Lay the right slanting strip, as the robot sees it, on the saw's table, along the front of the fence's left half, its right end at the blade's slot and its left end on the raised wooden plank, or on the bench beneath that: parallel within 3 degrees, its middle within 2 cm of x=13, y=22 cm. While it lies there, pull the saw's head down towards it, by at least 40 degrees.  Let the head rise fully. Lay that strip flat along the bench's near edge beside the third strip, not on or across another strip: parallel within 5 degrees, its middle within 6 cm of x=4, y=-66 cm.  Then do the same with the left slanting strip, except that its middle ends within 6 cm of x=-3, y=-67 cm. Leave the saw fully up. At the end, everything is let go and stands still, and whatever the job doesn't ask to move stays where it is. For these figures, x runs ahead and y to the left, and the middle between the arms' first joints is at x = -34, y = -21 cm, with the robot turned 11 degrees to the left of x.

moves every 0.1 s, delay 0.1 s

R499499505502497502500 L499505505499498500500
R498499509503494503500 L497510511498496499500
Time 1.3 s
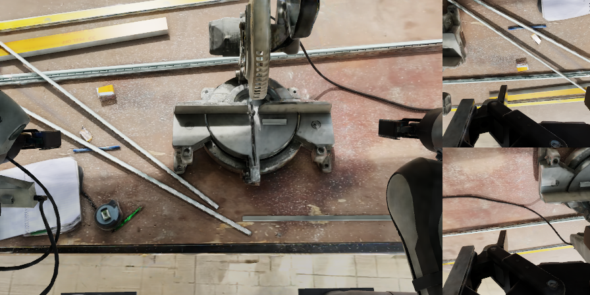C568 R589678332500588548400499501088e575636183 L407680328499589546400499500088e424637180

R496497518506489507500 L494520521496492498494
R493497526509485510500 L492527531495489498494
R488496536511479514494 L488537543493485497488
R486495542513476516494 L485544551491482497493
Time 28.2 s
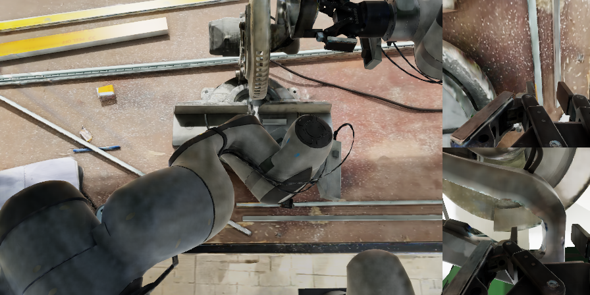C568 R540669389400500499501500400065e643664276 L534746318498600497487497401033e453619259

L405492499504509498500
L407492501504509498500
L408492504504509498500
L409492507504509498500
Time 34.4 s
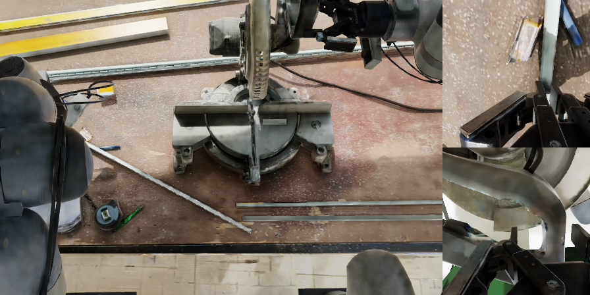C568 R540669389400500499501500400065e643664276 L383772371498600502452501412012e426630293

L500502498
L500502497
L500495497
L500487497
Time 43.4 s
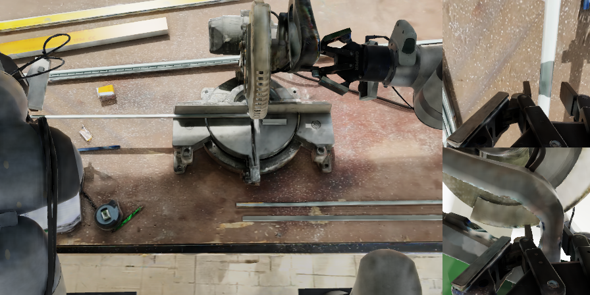C568 R540677368400497505494533406035e652673254 L367753374497600500501500400040e424626289

R502576415522493496490 L500502500500500499500
R503580422522494495490e503522440 L500502500
R503583428521495495490e499516445 L499502501
R503585437517495494490 L499502501500500499500
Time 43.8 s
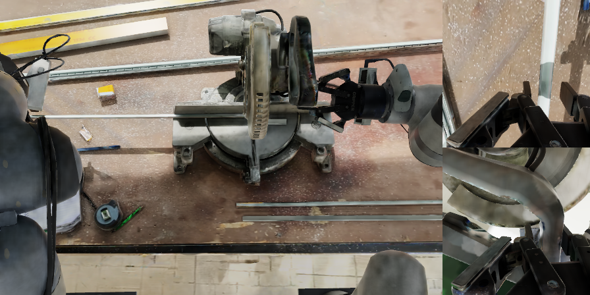C568 R540689351400495503495557418035e654682241 L367753374498600500501500400040e424626289

R504585444513496494490
R504578454506496493490 L500501502
R504572462500496493490
R504552475496496493490 L500500502
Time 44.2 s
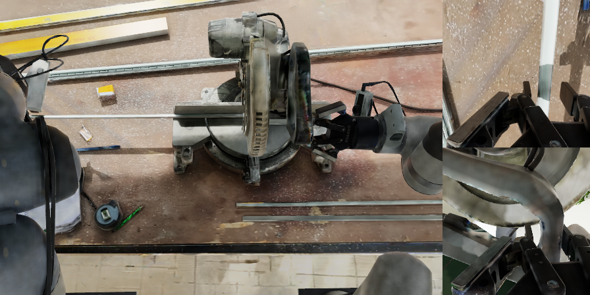C568 R539702340400494501494572431035e654688231 L367754374499600500501500400040e424626290

R504535485494497492490 L500500502500500499500
R504513497488496491490
R504497507483496491490
R504482518476496492490
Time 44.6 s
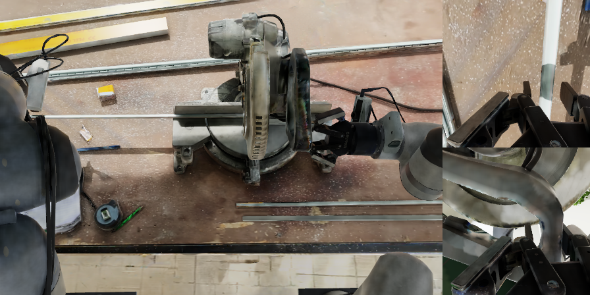C568 R539703339400494502494571430035e654688231 L367754375499600501501501400040e424627290

R503472525472495493490
R503468533469494494490
R502468537468494494490
R501471541467493494490
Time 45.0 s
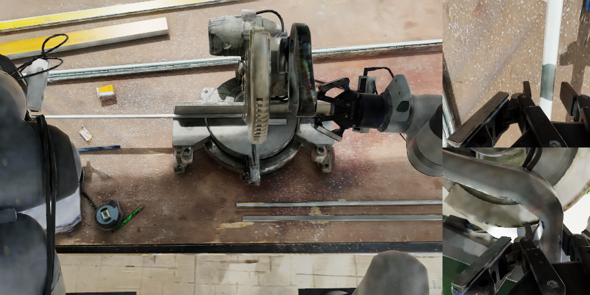C568 R540688351400494504494552415035e654684240 L367754375500600501501501400040e424627290

R501473543466493493490
R500477545466493494490 L500500500499500500460
R499480546466492494490 L500500500499500500460
R499487541472491494490 L500500500500500500460
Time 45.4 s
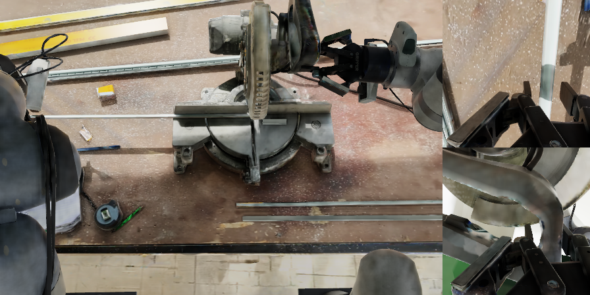C568 R540674372400495506493523403035e651673258 L367754374500600500501500400032e423627290

R499491536477491495490 L499500500500500500477
R498497524486490495490 L499500499500500500487
R498501513493490496490 L499500500500500500487
R498504499496491496531 L500500499500500500487
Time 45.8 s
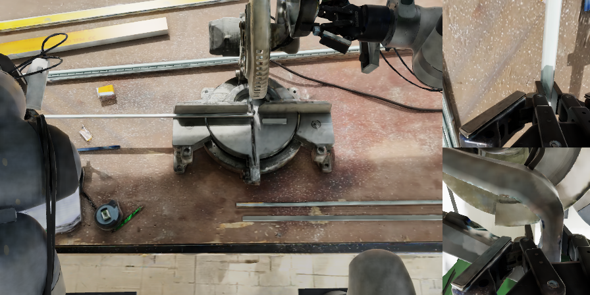C568 R540668389400497504496502400034e645666273 L367754375500600500501500400013e423627290

R499504502497495496531
R499504502497497496531 L501492499
R498503501497497496524 L501485498
R496503497498496496511 L501473495
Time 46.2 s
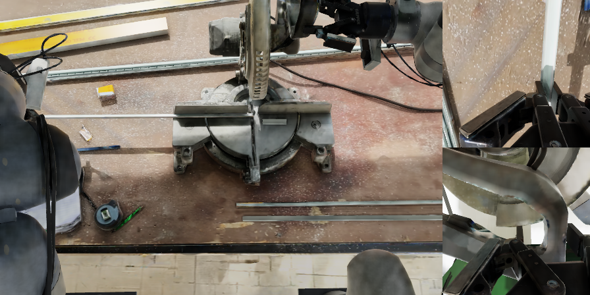C568 R541668390400497502498501400059e644666275 L367754375500600500501500400013e423627290

R495503495498496496500 L501461491
R495503495499496496500 L502458486
R497503497500497496500 L505460482
R499502498500499497500 L507471484
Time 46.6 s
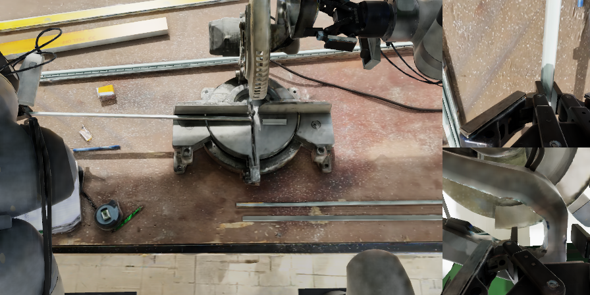C568 R540669390400498499501499400064e643665276 L365747374500600500499500400013e423625287

R500502499 L508483485
R501501499 L508492487
R502501499 L508496489
R502500499 L507496490
